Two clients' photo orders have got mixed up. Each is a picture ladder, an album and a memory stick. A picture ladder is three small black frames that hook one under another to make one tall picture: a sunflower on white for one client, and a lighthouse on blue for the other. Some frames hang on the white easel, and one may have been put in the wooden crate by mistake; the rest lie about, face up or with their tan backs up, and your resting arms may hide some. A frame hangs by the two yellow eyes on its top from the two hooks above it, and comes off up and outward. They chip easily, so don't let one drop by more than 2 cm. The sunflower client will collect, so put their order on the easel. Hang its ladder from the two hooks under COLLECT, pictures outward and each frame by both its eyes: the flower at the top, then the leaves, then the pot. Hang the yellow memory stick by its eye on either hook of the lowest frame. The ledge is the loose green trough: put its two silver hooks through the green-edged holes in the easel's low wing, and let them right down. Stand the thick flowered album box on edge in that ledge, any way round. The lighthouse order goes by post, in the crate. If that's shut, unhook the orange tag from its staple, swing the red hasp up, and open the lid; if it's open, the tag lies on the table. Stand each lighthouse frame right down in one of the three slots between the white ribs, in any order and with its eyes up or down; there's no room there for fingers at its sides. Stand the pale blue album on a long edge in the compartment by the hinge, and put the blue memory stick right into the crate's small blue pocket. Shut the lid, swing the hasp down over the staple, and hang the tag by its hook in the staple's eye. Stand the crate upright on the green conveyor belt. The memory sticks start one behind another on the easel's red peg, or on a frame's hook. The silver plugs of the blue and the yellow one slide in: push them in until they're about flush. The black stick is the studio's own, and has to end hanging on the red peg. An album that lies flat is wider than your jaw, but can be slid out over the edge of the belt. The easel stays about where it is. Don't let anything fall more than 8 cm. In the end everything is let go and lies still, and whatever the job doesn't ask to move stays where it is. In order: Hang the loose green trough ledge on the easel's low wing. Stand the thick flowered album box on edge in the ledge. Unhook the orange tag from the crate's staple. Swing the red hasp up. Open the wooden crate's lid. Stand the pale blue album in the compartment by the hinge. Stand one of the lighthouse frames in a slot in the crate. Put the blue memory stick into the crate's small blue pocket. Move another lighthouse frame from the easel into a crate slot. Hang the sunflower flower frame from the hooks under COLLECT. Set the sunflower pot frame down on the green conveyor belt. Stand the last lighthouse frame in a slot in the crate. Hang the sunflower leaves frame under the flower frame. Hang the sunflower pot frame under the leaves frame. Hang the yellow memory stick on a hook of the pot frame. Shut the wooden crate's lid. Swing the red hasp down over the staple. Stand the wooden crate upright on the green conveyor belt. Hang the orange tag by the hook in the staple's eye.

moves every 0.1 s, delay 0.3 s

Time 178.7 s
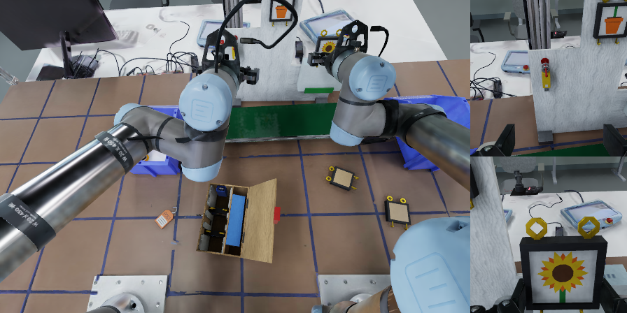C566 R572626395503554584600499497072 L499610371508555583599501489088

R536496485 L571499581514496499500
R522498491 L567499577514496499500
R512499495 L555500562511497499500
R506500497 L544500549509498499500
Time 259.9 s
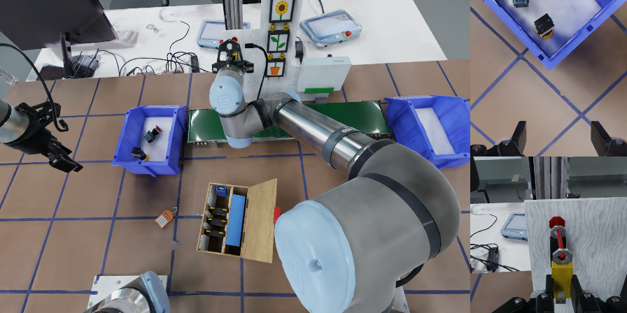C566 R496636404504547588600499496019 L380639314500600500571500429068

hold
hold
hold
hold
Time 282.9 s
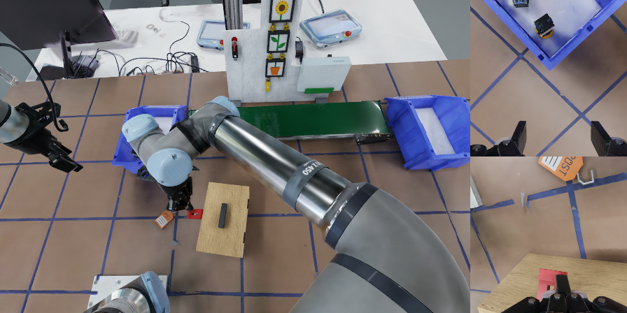C566 R459673285518590460522536591000 L379639315500600500571500429068

R516505499500500496500
R512502499
R508500500
R499493501
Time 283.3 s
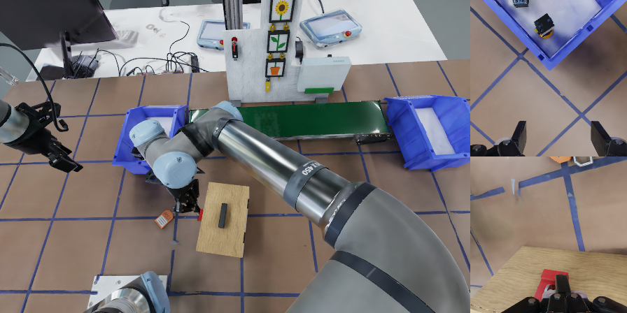C566 R464677284522588459524536590000 L379639315500600500571500429068

R492488502
R489479502501504500500
R487472502503508500500
R495466500506517499500
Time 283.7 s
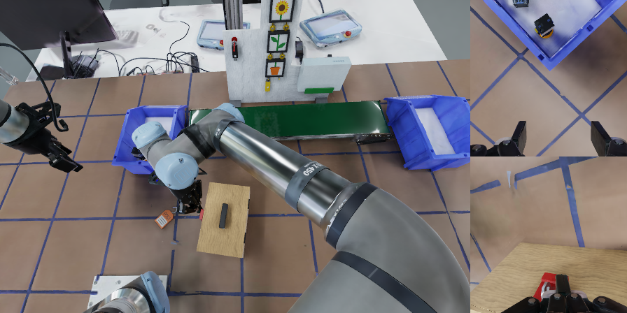C566 R466677284524588459524536590000 L379639315500600500571500429068

R504460498509525498500
R514451496513536498500
R523446494516545497500
R528445493518551496500
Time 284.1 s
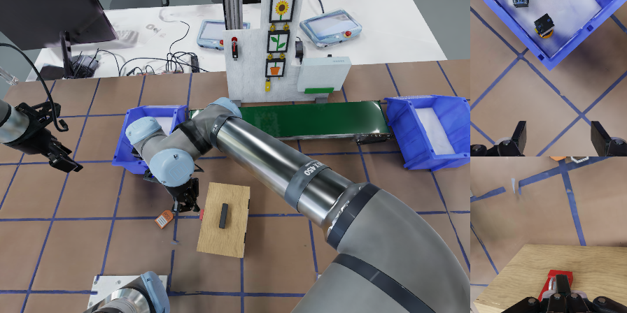C566 R463672284522589459530533589000 L379639315500600500571500429068

R532445492520555496500
R533452492520557496500
R534458491521558496500
R535467492521559496514
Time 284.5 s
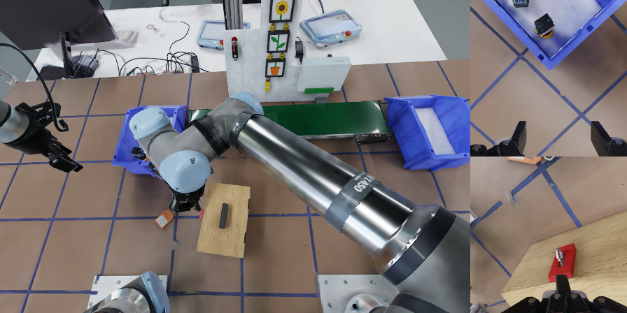C566 R468660283512593465560521577000 L379639315500600500571500429068

R536474492521559496513
R534480493520556496537
R532484493519552497537
R526494494515543497530
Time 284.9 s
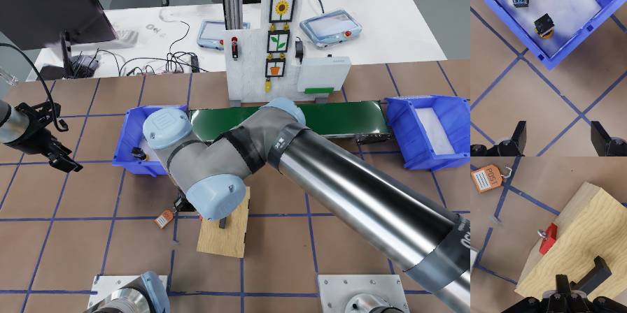C566 R476650280502598479590507543000 L379639315500600500571500429068

R521502495512534498526
R514511497508523499515
R508518498505514499500
R504516499503507500500
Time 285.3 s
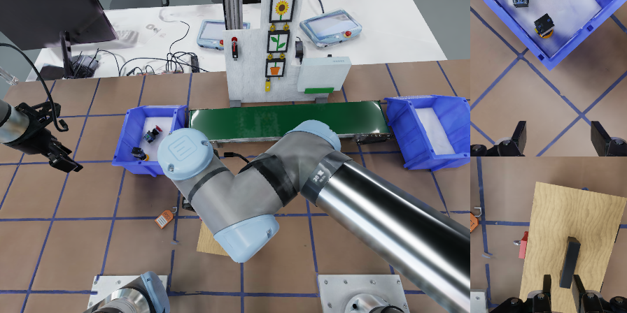C566 R484646278500600494600500502031 L379639315500600500571500429068

R502511500502503500500
R501506500
R501503500
hold
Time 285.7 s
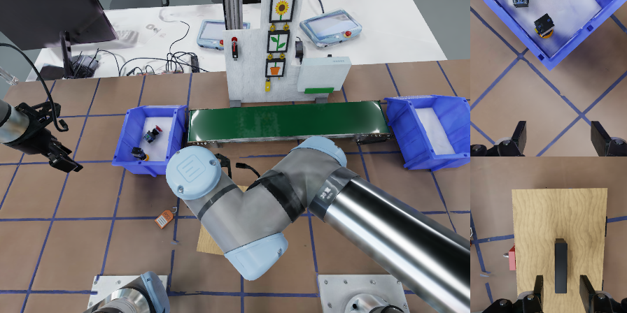C566 R486650278501600499599499487039 L379639315500600500571500429068

hold
hold
hold
hold
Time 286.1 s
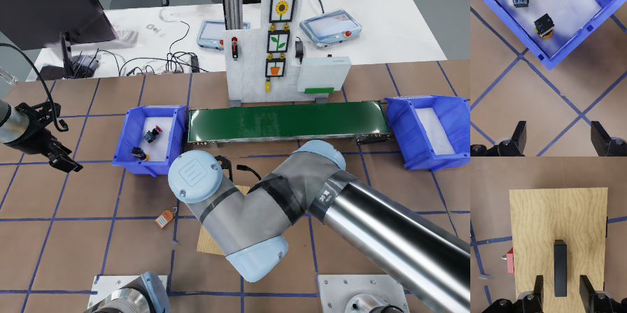C566 R487651277501600500599499486039 L379639315500600500571500429068

R500506500
R501514500
R501523500
R501530500
R501532500
R501532500
R501527500
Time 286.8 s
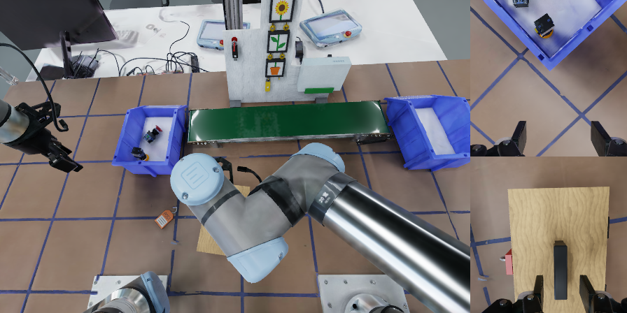C566 R487654277500600500599500486039 L379639315500600500571500429068

R501522500
R500515500
R500509501
R500505501499500500465
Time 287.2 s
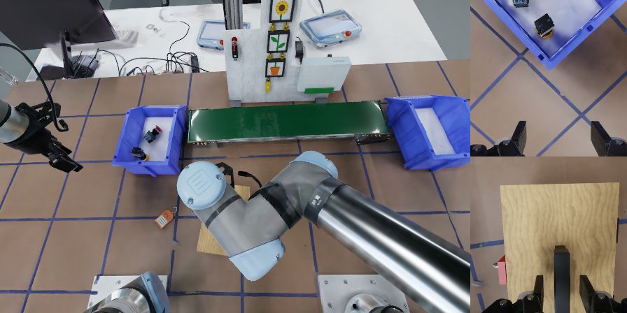C566 R487661277500600500599500486039 L379639315500600500571500429068

R500503501499500500465
R500502500499500500465
hold
R500501500500500500476
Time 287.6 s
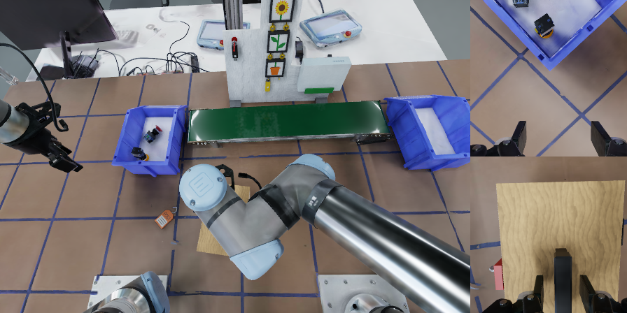C566 R487663277500600500599500486039 L379639315500600500571500429068

R500501500500500500487
R500501500500500500487
R500501500500500500487
hold
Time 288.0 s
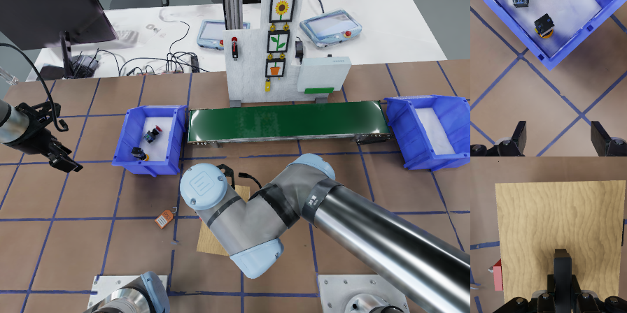C566 R487664277500600499599500487017 L379639315500600500571500429068

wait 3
R500498500
R500495500
R500486500
R500477500
R500470501
R500465501
R499472501
R499479501
R499487501
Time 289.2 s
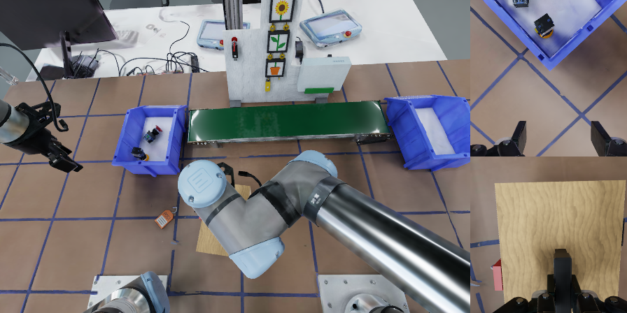C566 R487660277501600499599499487017 L379639315500600500571500429068

R499492501
R499495501
R499496501
R500497501
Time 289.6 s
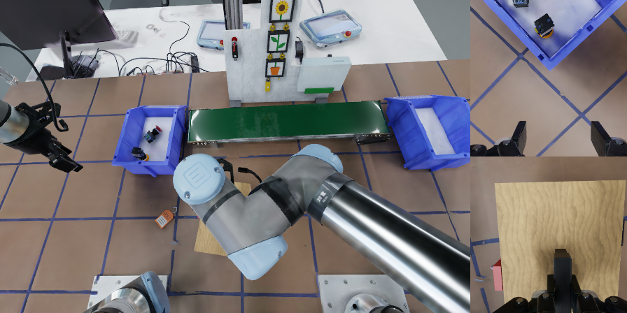C566 R487655277501600499599499486017 L379639315500600500571500429068

R500498500
hold
hold
hold
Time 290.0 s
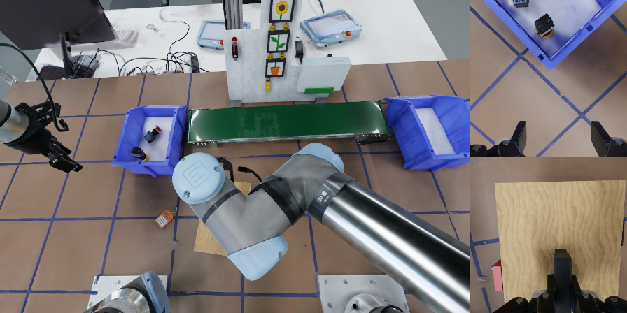C566 R487654277500600499599500486017 L379639315500600500571500429068

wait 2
R500493500
R500485500
R500470502
R499456504500498500490
R499455515500492500490
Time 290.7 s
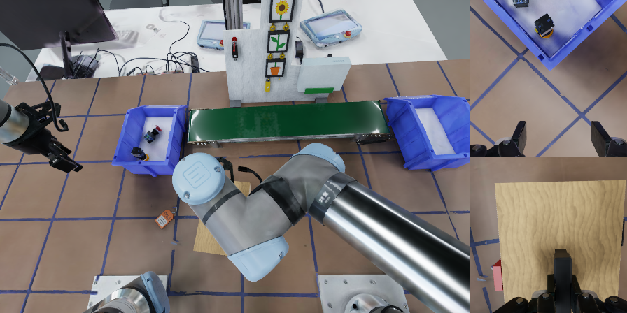C566 R487653277500600499599500486017 L379639315500600500571500429068

R499457526500487500490
R500468544500478500490
R499478558500471500490
R499487573500463500490
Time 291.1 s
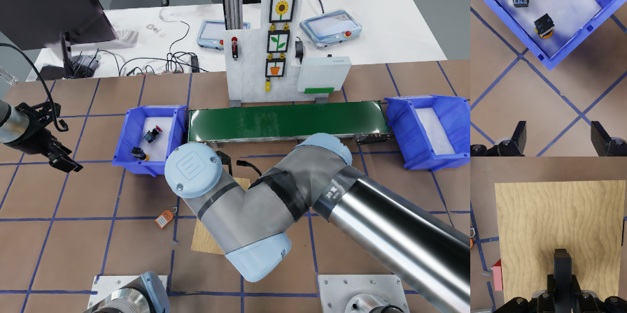C566 R487645279500600499599500489017 L379639315500600500571500429068

R499492584500458500490
R499495592500454500490
R499496596499452500490
R499497599499450500490
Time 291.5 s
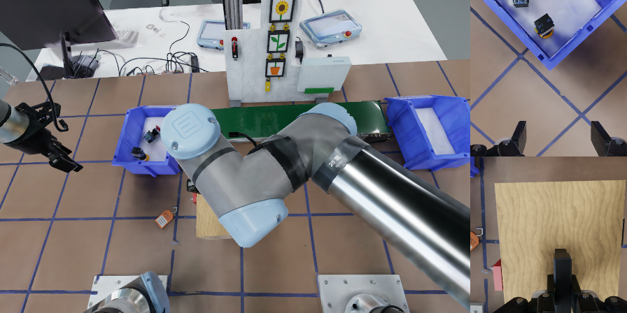C566 R487639291500600500599500511017 L379639315500600500571500429068

R499497600499450499490
R499497600500450500490
R499497600500450500490
R499497600500450500490
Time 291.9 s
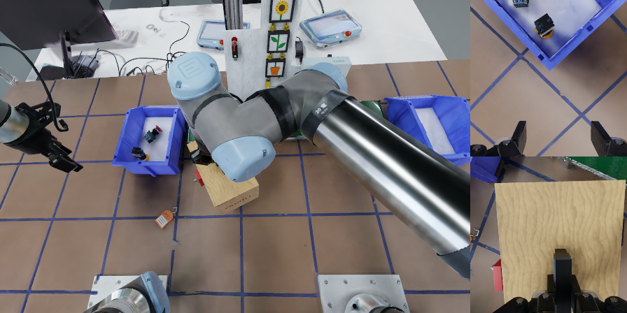C566 R486637314500600500587500548017 L379639315500600500571500429068

R499497600500449500490
R499498599499450500490
R499498599499450500490
R499499589499455500490
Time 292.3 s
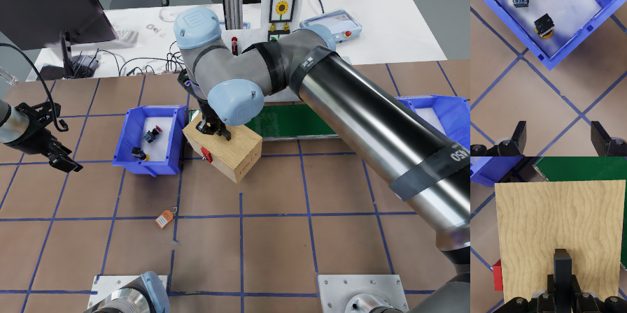C566 R486636337501600500560500580017 L379639315500600500571500429068

R500500580500459500490
R500510561500469500490
R500519545500477500490
R501527528500485500490
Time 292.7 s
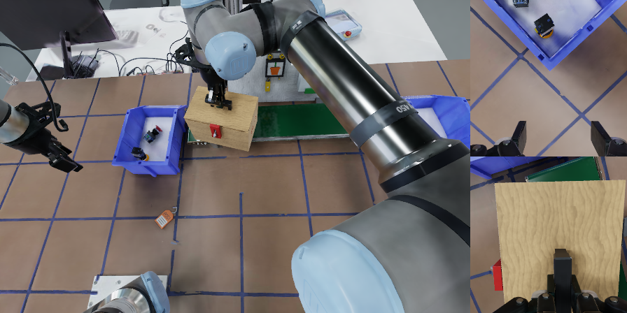C566 R485635361501600500523500597017 L379639315500600500571500429068

R501532517500492500490
R501528509500496500490
R501524505
R501519502
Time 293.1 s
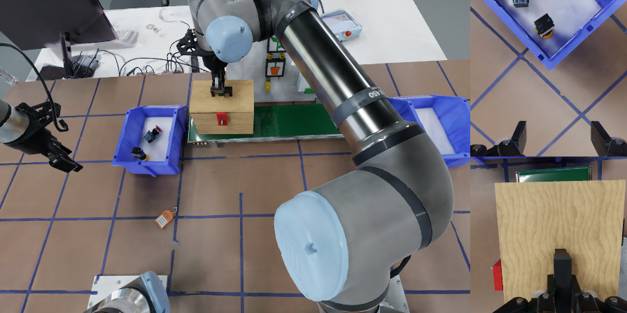C566 R485639373501600500502500600017 L379639315500600500571500429068

R501515501
R501511501
R501508501
R501505501
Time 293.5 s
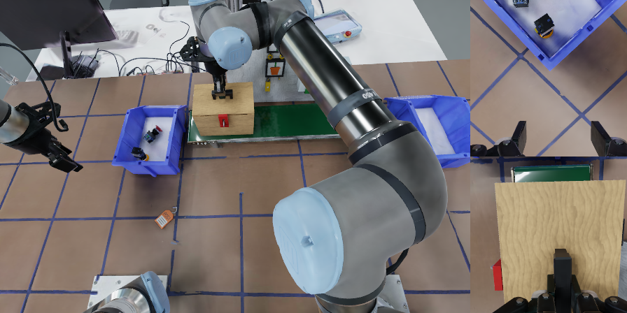C566 R485644374501600500499500600017 L379639315500600500571500429068

R501504500
R501504500
R501504500
R501503500
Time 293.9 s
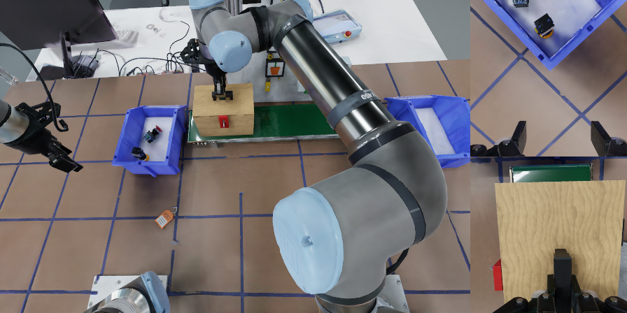C566 R485646374501600501499499600017 L379639315500600500571500429068

R501502500
hold
hold
hold
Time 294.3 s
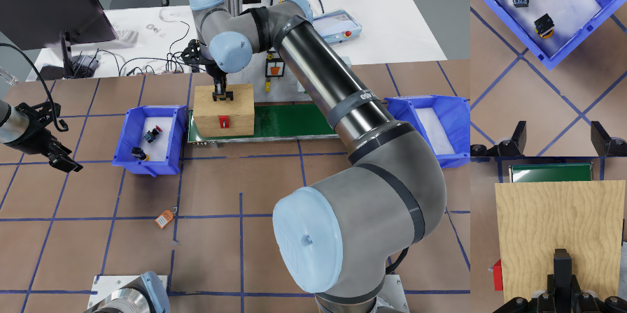C566 R486647375501600500499500600017 L379639315500600500571500429068

R500499500500500500522 L507505497
R500499500500500500522 L513510494499500501500
R500499500500500500522 L529522485498500502500
R500499500500500500522 L542532478497500504500
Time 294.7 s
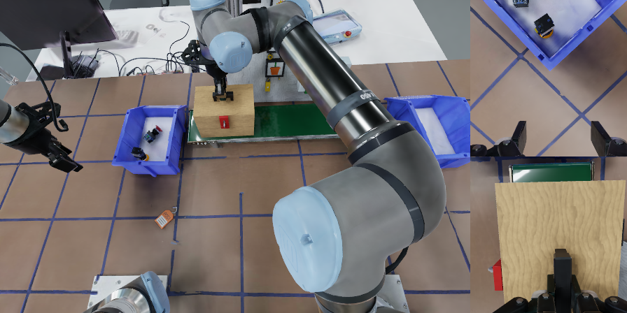C566 R486647375501600500499500600017 L379639314500600500571500429068

R499499500500500500517 L558544469495500505500
L569553463494500506500
R499490501 L576558459494500506500
R499482500 L580562456493500507500
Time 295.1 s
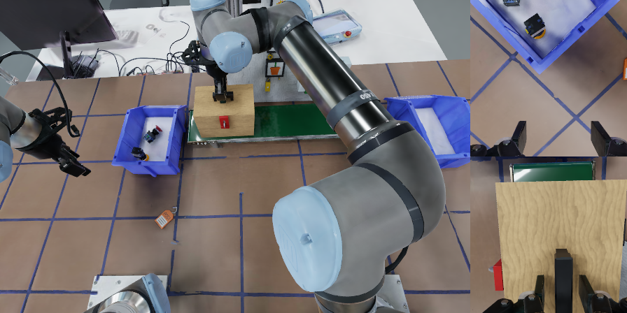C566 R486647374501600500499500600038 L385644312499600499571500430068

R502469499 L582563455493500507500
R504459498 L583564454493500507500
R515460494500502500500 L579560456494500507500
R526463491500505500500 L574557459494500506500
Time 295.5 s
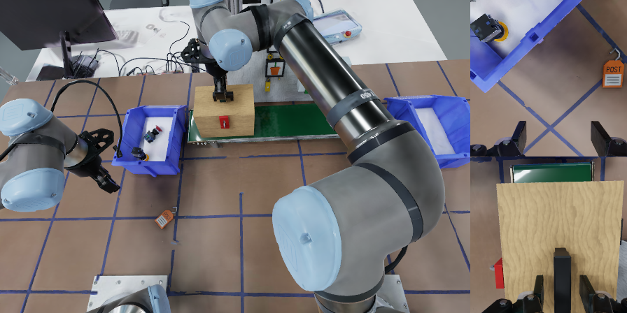C566 R486645375501600500499500600039 L403657302494600493571500430068

R546468484501508500500 L558552465495500505500
R563474477501512500500 L544549471496500504500
R580477471500514500500 L526544479498500503500
R592479466500517500500 L513541485
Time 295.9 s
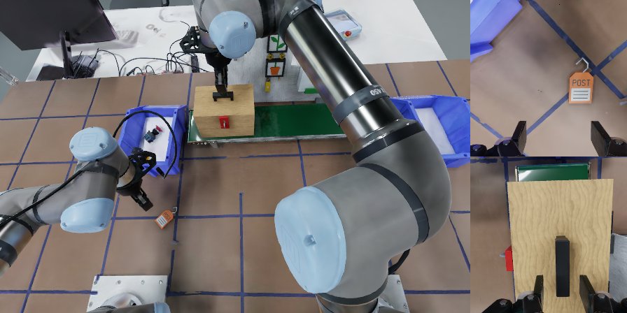C566 R488636374501600499500501600039 L422672292488599488571500430068

R600479463500518500500 L506530491
R604479461500519500500 L502520494
R606479460501519501500 L501511497
R607479460501519501500 L500505498
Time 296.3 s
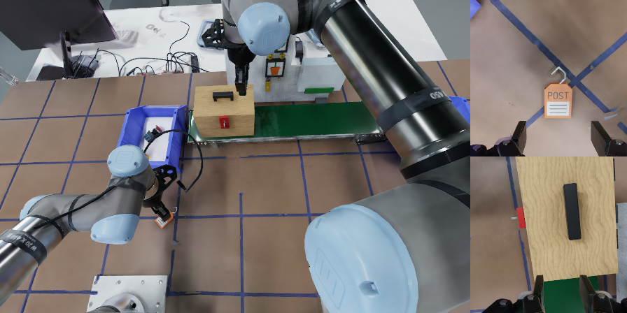C566 R506631367501600499511500599039 L430683286485598486571500430068

R607480460501519501500 L500503499
R607480460501519500500
R602481462500519500500
R597482463500518500500
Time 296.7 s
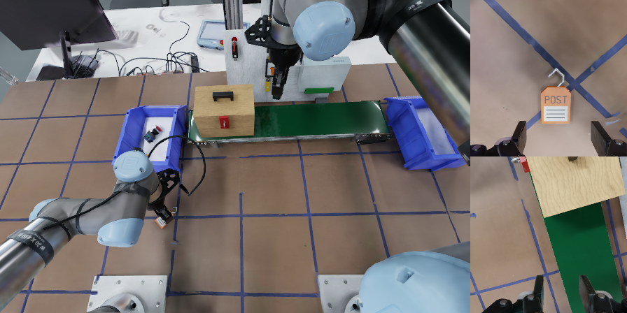C566 R531625358501600500527500596039 L430686285485598486571501430068

R579485470500514500500
R563488475500511500500
R541492483500507500500
R524495489500505500500
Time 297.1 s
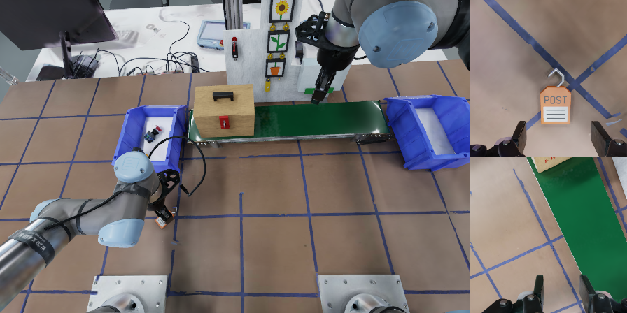C566 R556621349501600500542500591039 L430687285485598486571501430068

R513498493
R506499496
R503500497
R501500498
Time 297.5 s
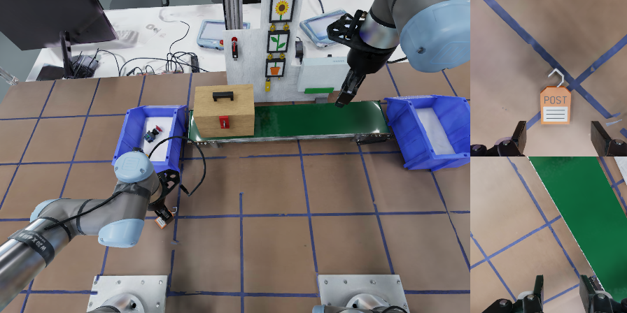C566 R568618344501600500548500588039 L430687285485598486571501430068

hold
hold
hold
hold
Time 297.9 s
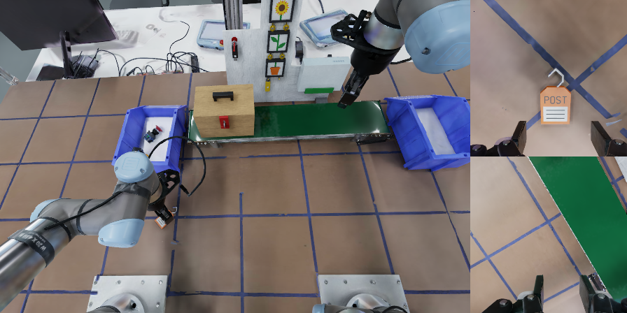C566 R569618344501600500549500587039 L430687285485598486571501430068

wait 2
L499507499
L498515498
L495531496
L493545493
L493547493
L493545493
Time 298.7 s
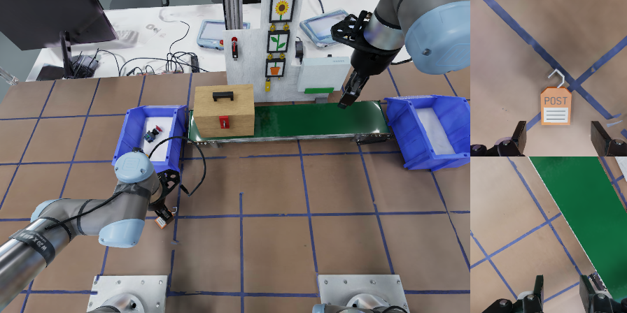C566 R569618343500600500549500587039 L430688285485598486571501430068

L494536494
L496528495
L497518496
L498511497
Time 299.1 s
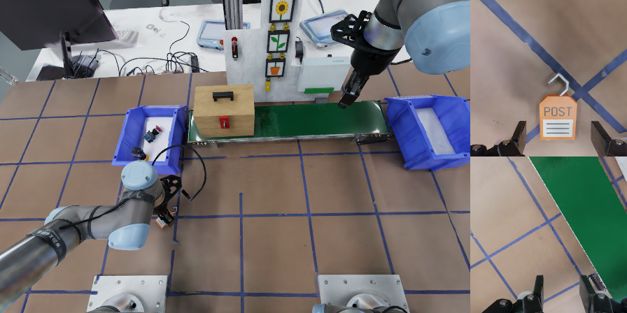C566 R569618343500600500549500587039 L428698284485598486571501430068

L499507498499500500464
L499504498499500500464
L499503498499500500465
L499502499
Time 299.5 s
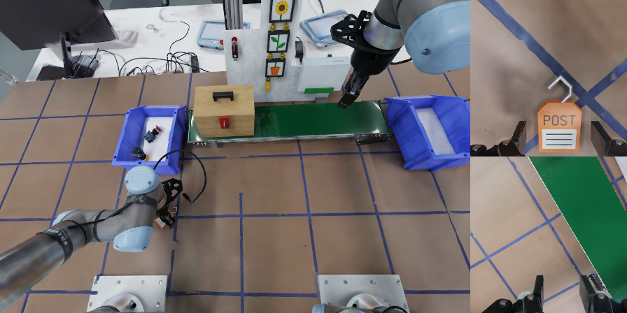C566 R569618344501600500549500587039 L427703283485598486571501430068

L500501499500500500479
L500498499500500500489
L501490498500500500489
L501485499500500500489
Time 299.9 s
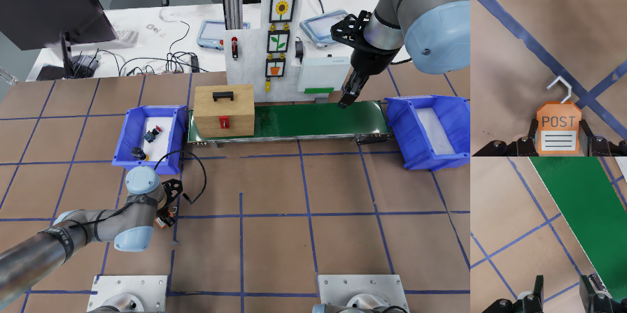C566 R569618344500600500549500587039 L427704283485598486571500430043

L501474499
L501465501
L501464501
L500466501
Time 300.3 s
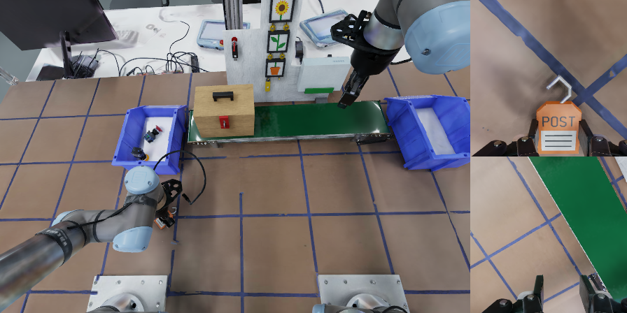C566 R569618344500600500549500587039 L427702282485598485571500430043

L500475501
L500484500
L500490500
L500494500
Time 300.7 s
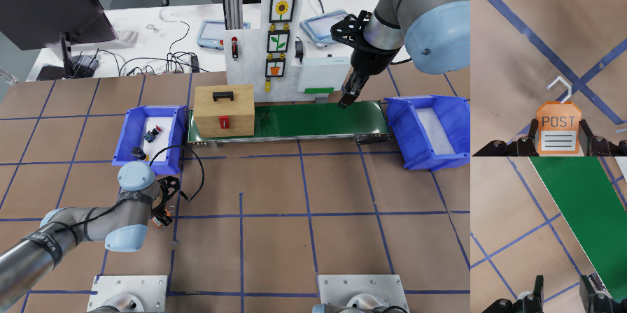C566 R569618344500600500549500587039 L427695282485598485571500430043

L500496501
L500497501
L500498501
hold
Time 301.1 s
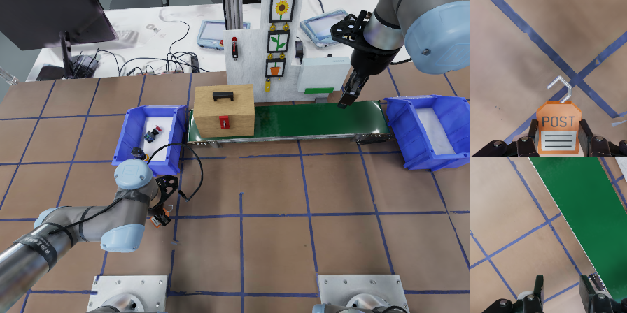C566 R569618344500600500549500587039 L427692282485598485571500430043

hold
hold
hold
hold
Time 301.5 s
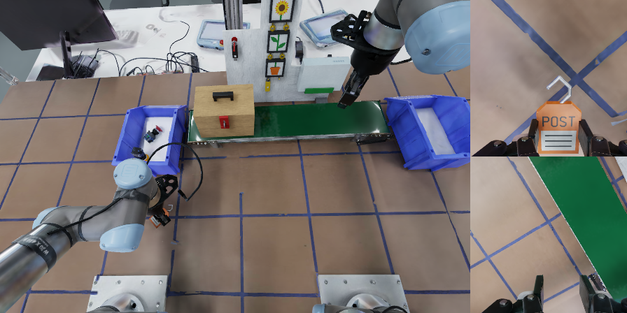C566 R569618344500600500549500587039 L427691282485598485571500430043

L506499506504500499490
L512497511508499499490
L527492525519497497490
L539488537528495496490
L554482551538493495490
L565477562546492494490
L573474569551491493490
L577472572554491492490
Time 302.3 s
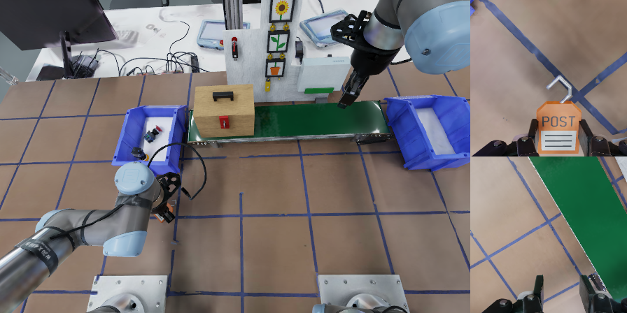C566 R569618344500600500549500587039 L431690286486599495572506431043

L580470573555491492490
L581469573556491491490
L581468572556491491490
L581468572557490491490
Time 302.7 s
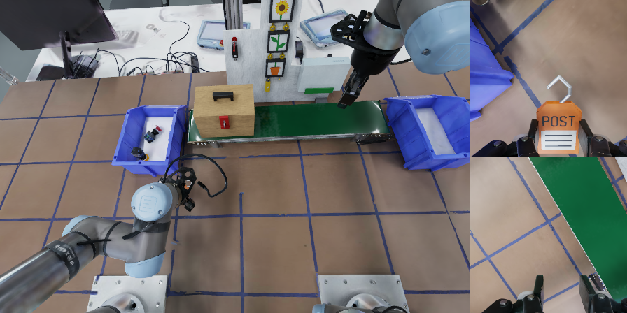C566 R569618344500600500549500587039 L449684305490592537578530445043

L575471566553491491490
L569474559549491492490
L553481555538493493490
L539487553528495495490
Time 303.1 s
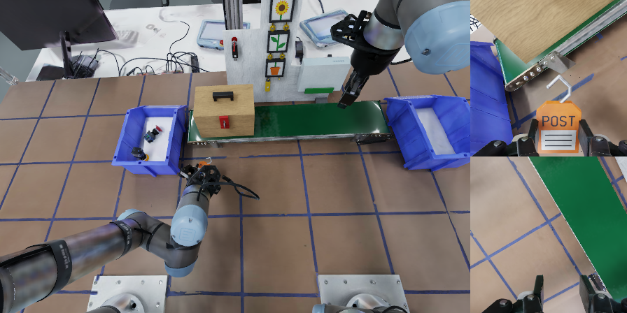C566 R569618344500600500549500587039 L468676324492566574583545469043

L524493547517497497490
L514497542510498498490
L507499530505499499490
L503500519
